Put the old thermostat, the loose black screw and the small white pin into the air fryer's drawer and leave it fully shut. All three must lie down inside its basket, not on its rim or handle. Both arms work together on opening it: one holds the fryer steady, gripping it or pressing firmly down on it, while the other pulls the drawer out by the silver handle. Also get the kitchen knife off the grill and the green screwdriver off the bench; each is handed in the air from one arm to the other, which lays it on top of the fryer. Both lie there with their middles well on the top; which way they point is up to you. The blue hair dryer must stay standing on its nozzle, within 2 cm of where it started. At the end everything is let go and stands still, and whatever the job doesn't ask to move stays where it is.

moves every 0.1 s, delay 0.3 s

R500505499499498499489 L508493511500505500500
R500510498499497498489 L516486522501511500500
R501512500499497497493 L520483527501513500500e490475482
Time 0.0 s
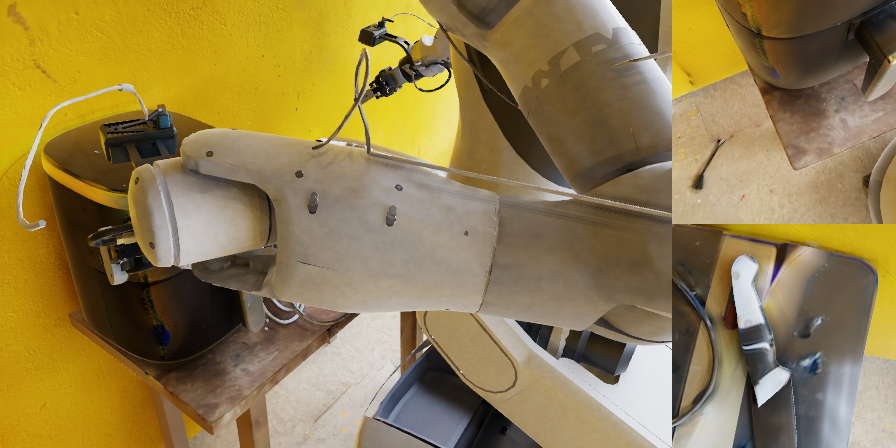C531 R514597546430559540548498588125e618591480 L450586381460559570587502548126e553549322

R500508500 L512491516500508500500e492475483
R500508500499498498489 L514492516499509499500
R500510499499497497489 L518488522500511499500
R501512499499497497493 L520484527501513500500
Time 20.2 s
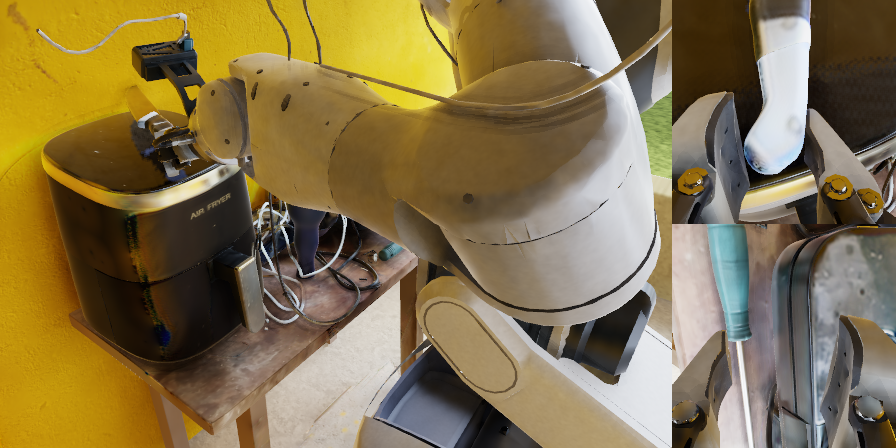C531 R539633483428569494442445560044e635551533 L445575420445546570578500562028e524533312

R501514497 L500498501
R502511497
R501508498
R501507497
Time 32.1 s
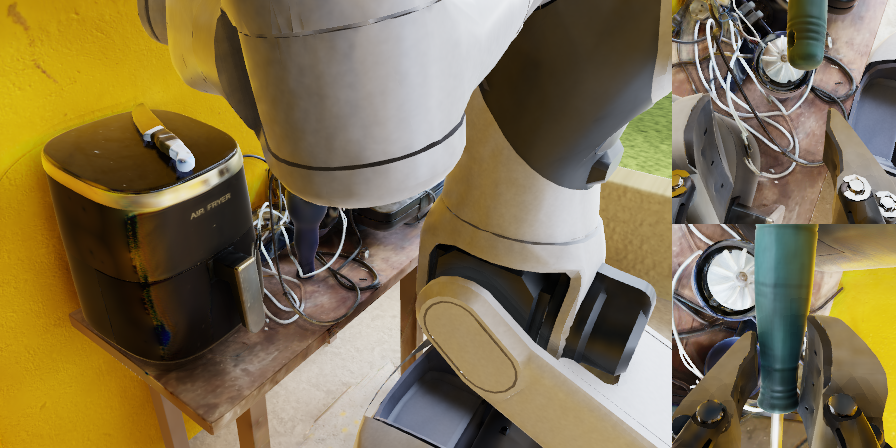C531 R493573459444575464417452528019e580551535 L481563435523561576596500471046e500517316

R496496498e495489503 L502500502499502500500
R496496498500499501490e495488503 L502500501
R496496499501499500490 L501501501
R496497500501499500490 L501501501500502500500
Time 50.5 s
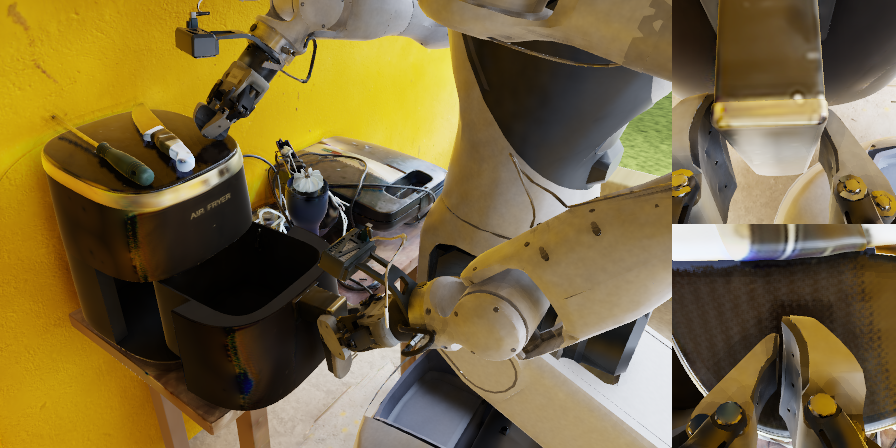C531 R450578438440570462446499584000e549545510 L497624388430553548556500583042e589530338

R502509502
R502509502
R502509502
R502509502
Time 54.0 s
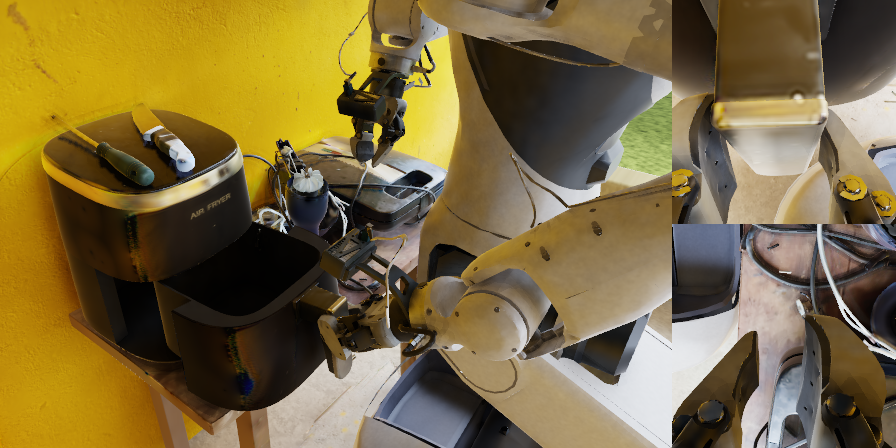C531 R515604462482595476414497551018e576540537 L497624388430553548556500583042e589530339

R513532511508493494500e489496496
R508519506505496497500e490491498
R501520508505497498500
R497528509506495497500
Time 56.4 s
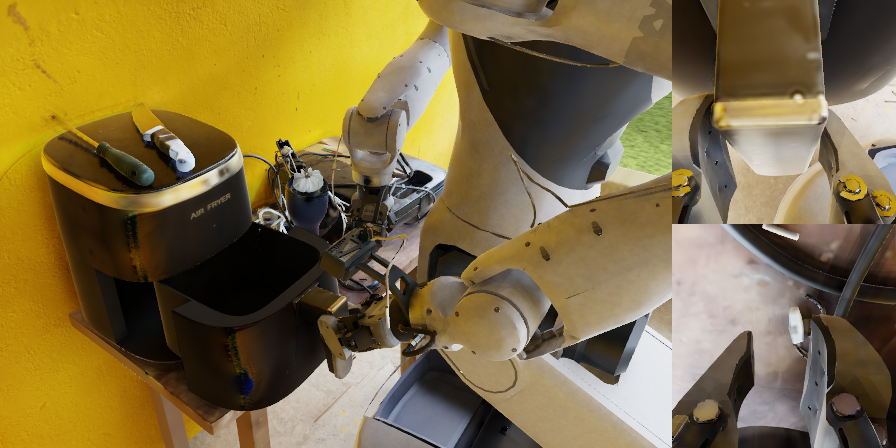C531 R516651473500600500405500531023e562549524 L497624388430553548556500583042e589530339

hold
R499502500500500500494
R500505500500500500494
R501507499
R499505501
R496502503
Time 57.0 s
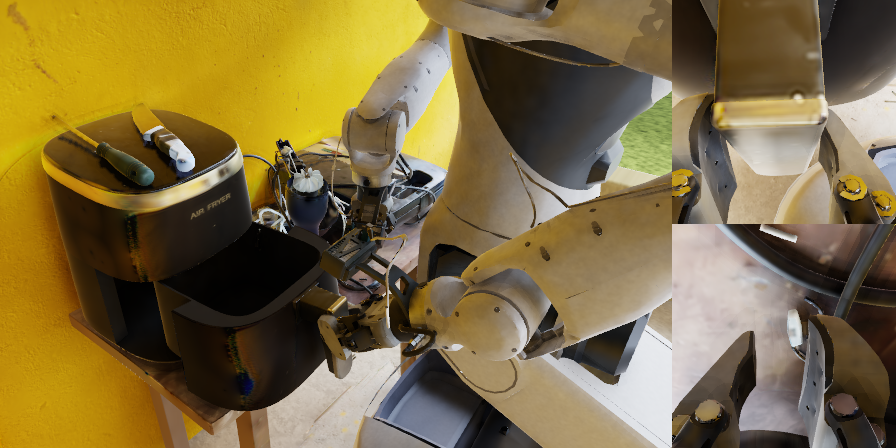C531 R516652473500600500405500531018e562550523 L497624388430553548556500583042e589530339

R494500505
R500500500
R500500500
hold
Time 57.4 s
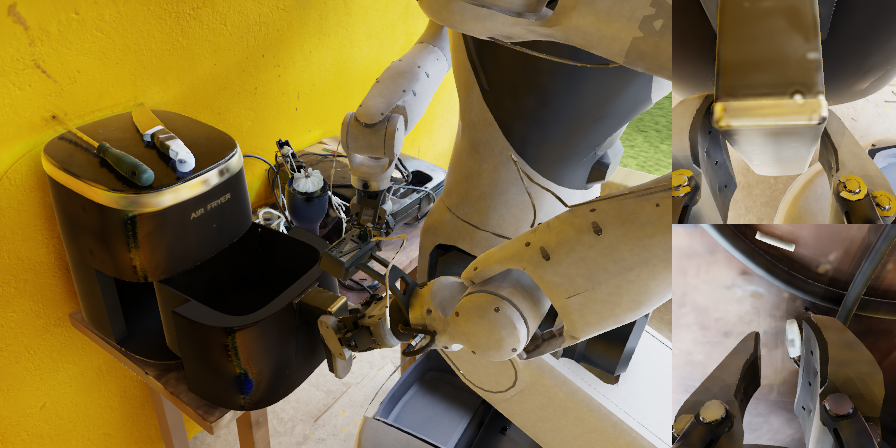C531 R515653474500600500405500530016e561550523 L497624388430553548556500583042e589530339

hold
hold
hold
R500500500500499500484
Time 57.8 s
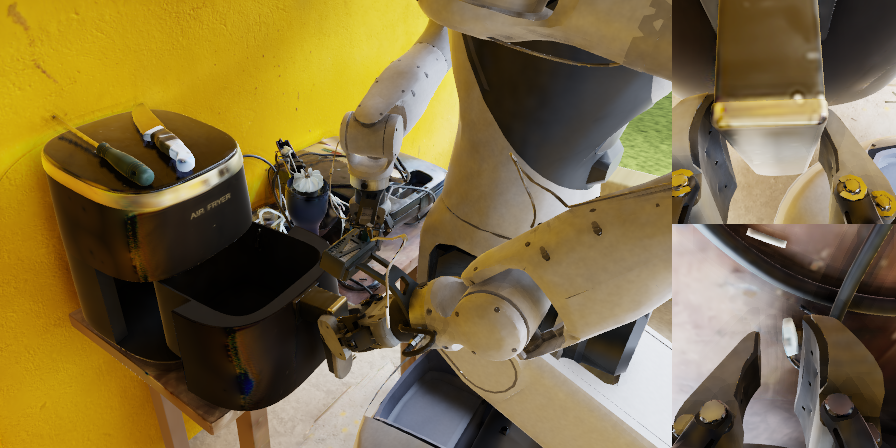C531 R515653474500600500405500531016e561550523 L497624388430553548556500583042e589530339

R500500500500499500484
R500500500500500500494
hold
hold
hold
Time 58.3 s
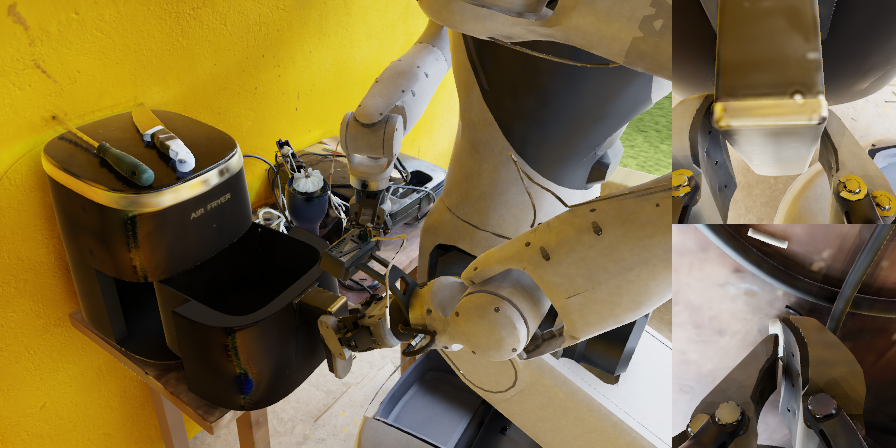C531 R515653474500600500405501530000e561550523 L497624388430553548556500583042e589530339

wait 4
R506495496
R511489491
R510479492
R505470496
R499479499
R498493500
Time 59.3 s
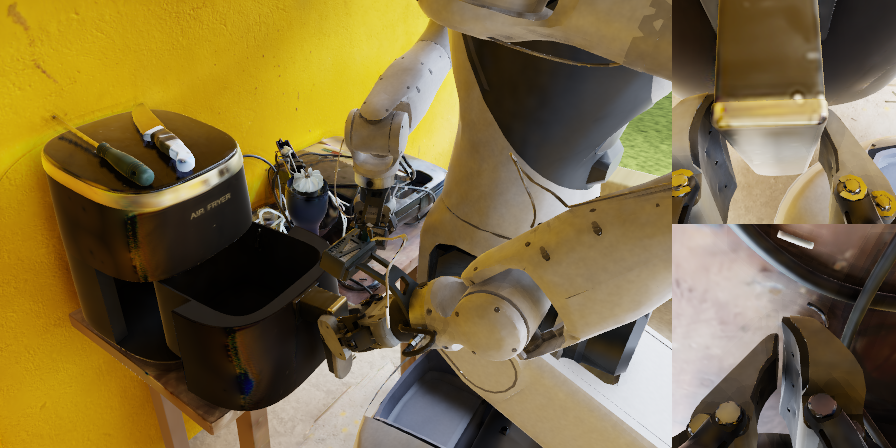C531 R519649471501600500405501530000e562549524 L497624388430553548556500583042e589530339

R501500501
hold
hold
hold
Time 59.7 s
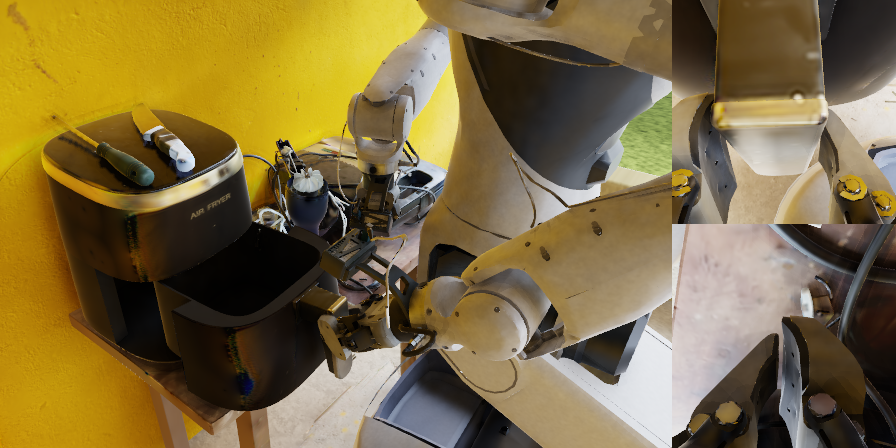C531 R519644471501600500405501530000e563547526 L497624388430553548556500583042e589530339

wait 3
R496507505501498504515
R492515511503496508515
R498517508502498504511
R501515503
R499514501
R500513500
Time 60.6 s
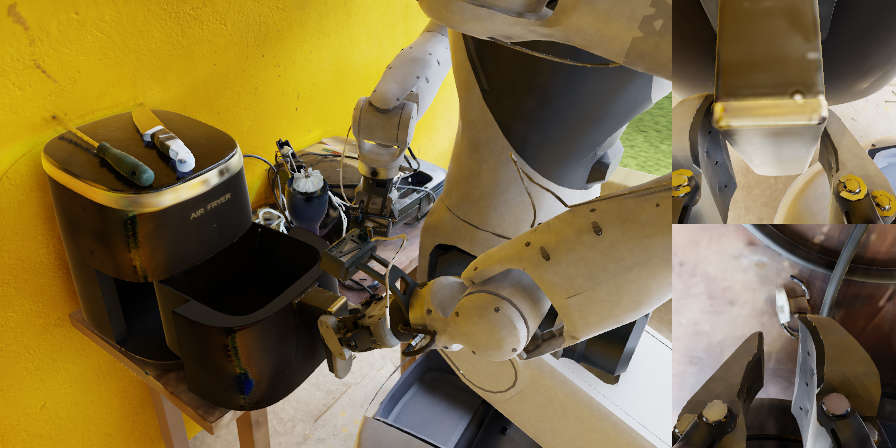C531 R516649474493600502404493527015e563548526 L497624388430553548556500583042e589530339

R500508500
R499503501
R498503500
R499505500
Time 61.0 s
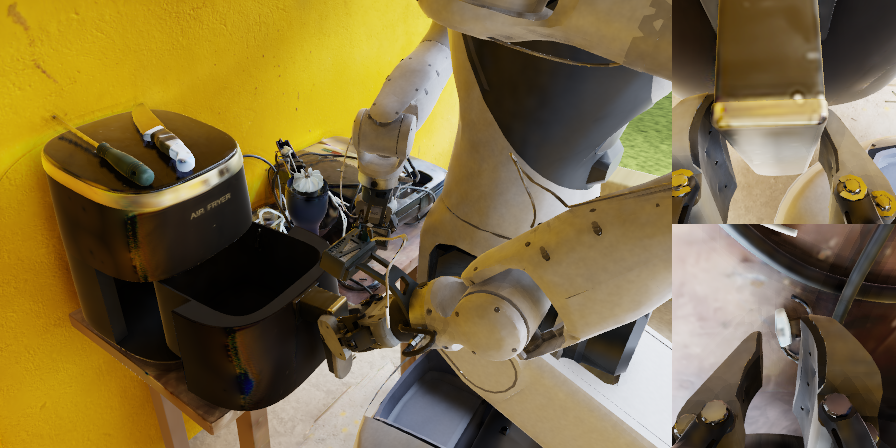C531 R516653474494600502404493527015e563550525 L497624388430553548556500583042e589530339

R500505500
R501504500
R500503499
R501503499
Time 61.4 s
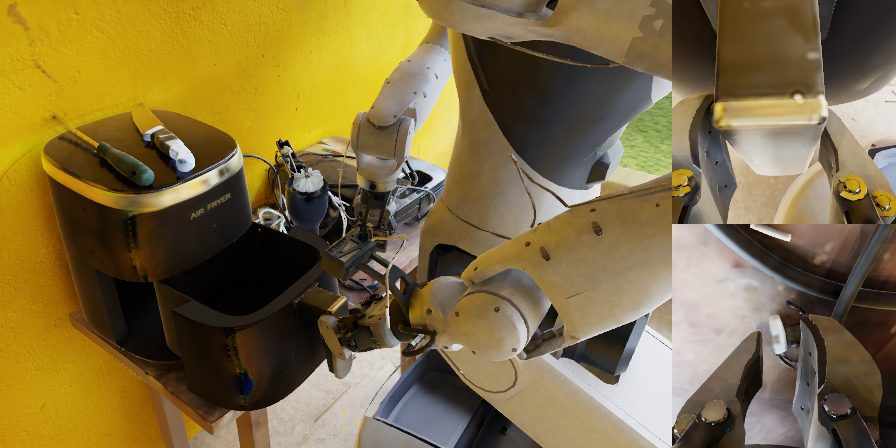C531 R515654474493600502404493527015e563550524 L497624388430553548556500583042e589530339

R501502499
R501502499
R501502499500499500486
R501502499500499500486
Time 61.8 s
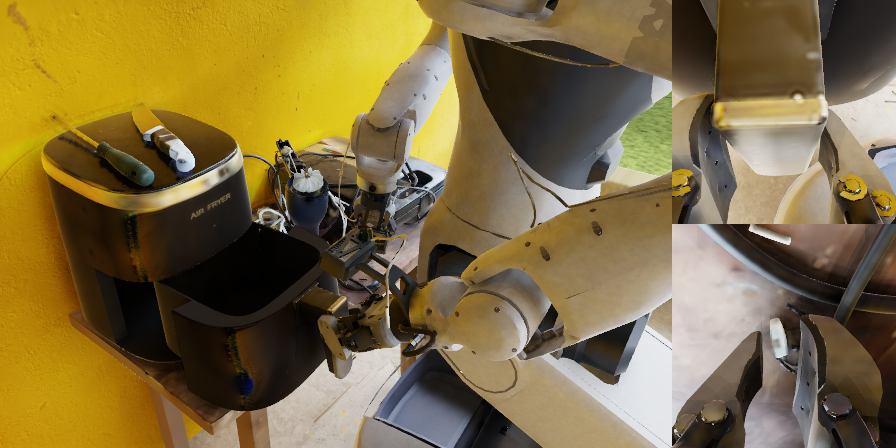C531 R515654474493600502404493527015e563551524 L497624388430553548556500583042e589530339

R502502500500500500494
R502502500500500500495
R502502500500500499495
R502502500
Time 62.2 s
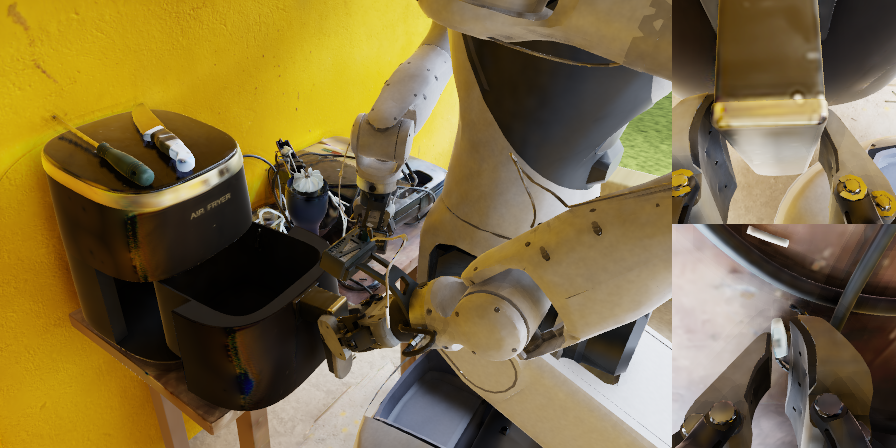C531 R515654474493600502404492527006e563551524 L497624388430553548556500583042e589530339

R502502500
R502502500
R502502500
R506495497500500498495
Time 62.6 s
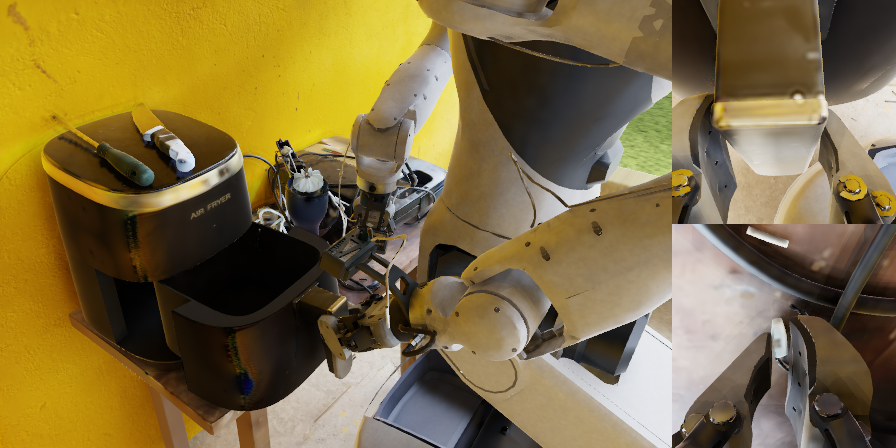C531 R515654474493600502404493527006e563550524 L497624388430553548556500583042e589530339

R510489494499500496495
R506479494498500496495
R500472498499500496495
R497481500e502496504
R497493500e503502502
hold
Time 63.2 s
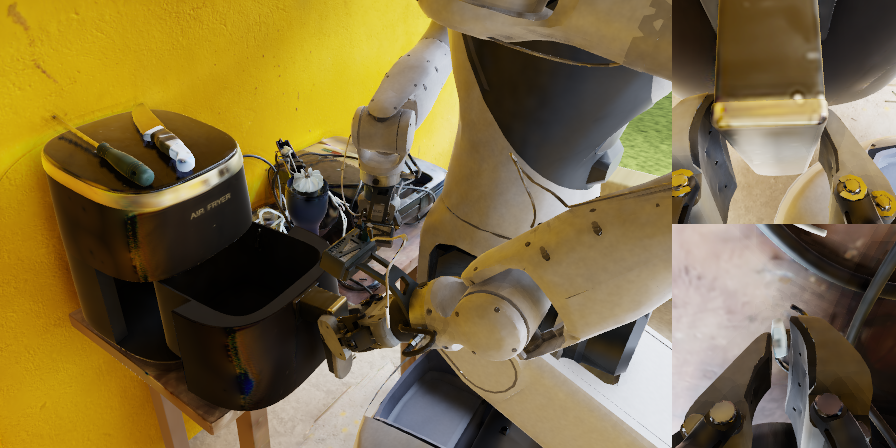C531 R519647473500600500404500527006e563549525 L497624388430553548556500583042e589530339

hold
hold
hold
R501477495495503502495
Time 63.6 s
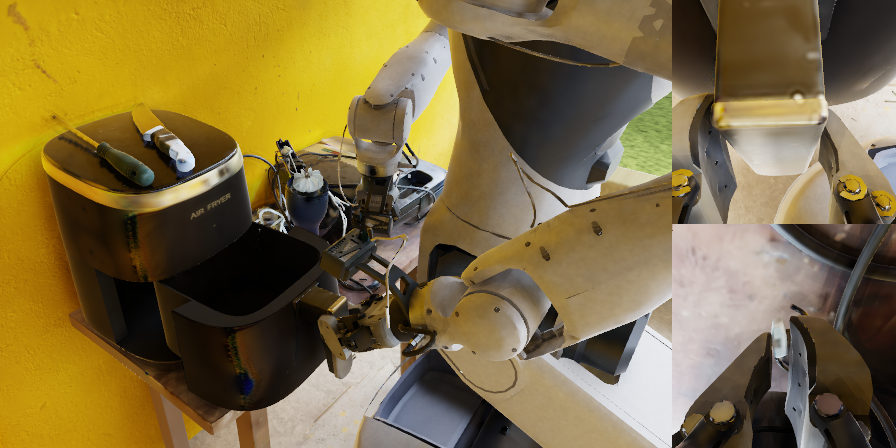C531 R518646473500600500404500527006e565547527 L497624388430553548556500583042e589530339

R501455489491507504495
R498443487490508505495
R498443486490507505495
R493447480490508506495
R488451474490509507495
R485464471491507506495
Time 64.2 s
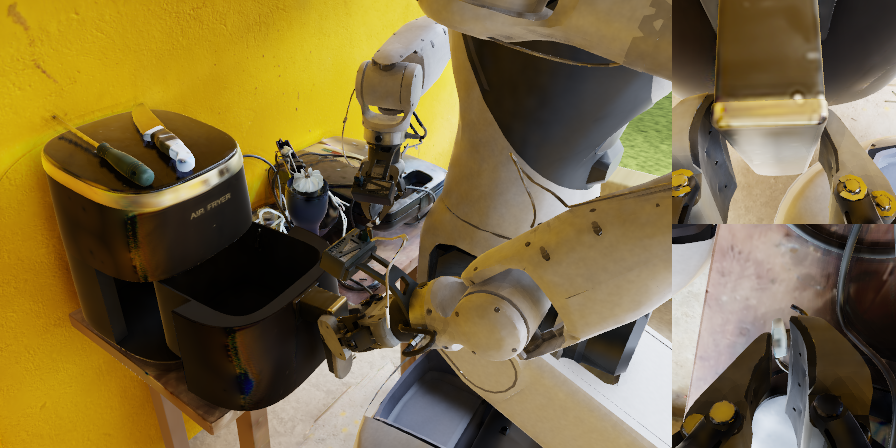C531 R519626467494599487407499538006e569542533 L497624388430553548556500583042e589530339

R483476472493505504495
R483481470493504503495
R489488482496503502495
R488490482496503502495
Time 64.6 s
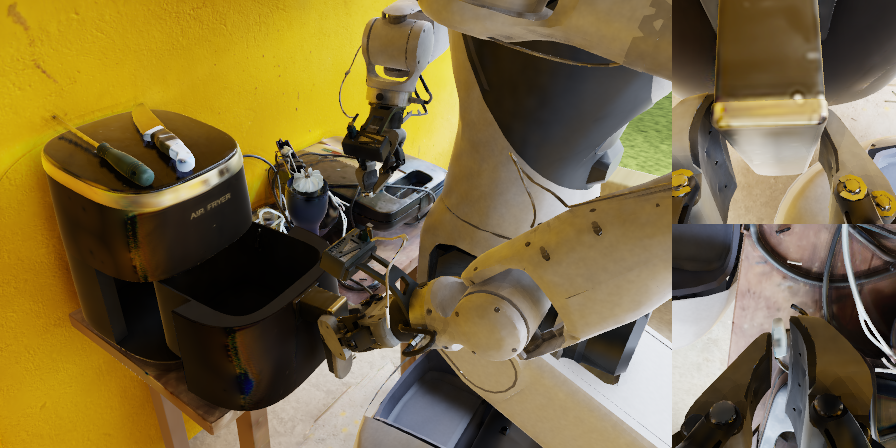C531 R513611457485596476412498548006e570539534 L497624388430553548556500583042e589530339

R484489475495504502495
R481486469494504503495
R488491481496503502495
R486496481497502501495
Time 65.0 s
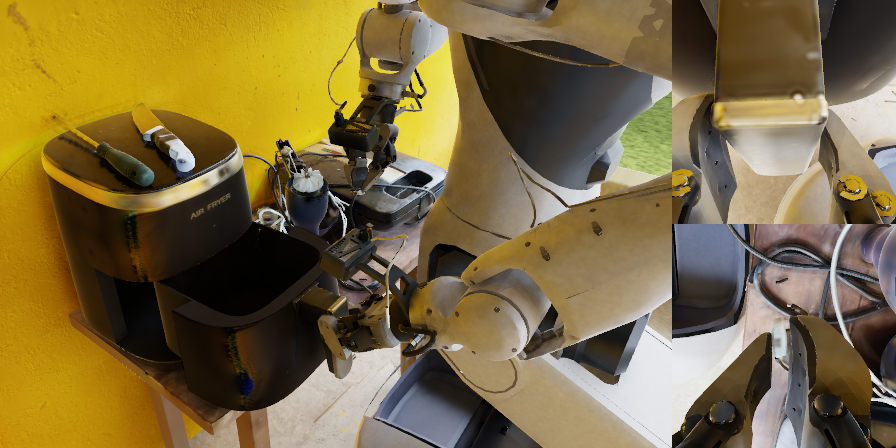C531 R507605446479593470415498553006e564540530 L497624388430553548556500583042e589530339

R480497476498502501495
R477496470497502501495
R485498482
R484500483498501500495
